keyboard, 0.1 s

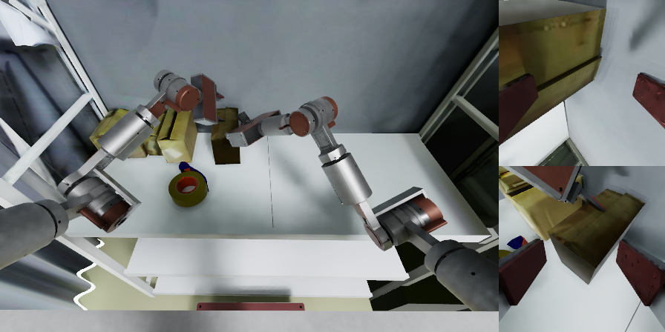R -46 470 580, -55 57 61, 74 0 67, 63. L -112 481 731, 36 68 63, -6 -66 75, 84. Base. Head 0 48. Camera 660, 0 75 67, 100 0 0

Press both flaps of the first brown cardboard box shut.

R> a4 f6 w5 x1
